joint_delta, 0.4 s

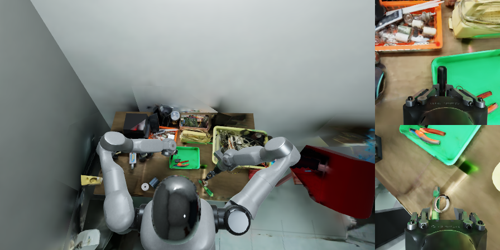R joints -142 -50 52 104 112 -24 -9, 307 -186 84, -15 35 -92, 55 -75 -37, 52. L joints -16 -65 95 -87 -144 14 -44, 498 68 55, 25 -4 -97, -17 -98 0, 13. Camera -91 -21 1475, 51 -1 -86, 0 -100 2

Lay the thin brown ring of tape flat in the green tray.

R504532477505562516503501 L511480491529481495490487
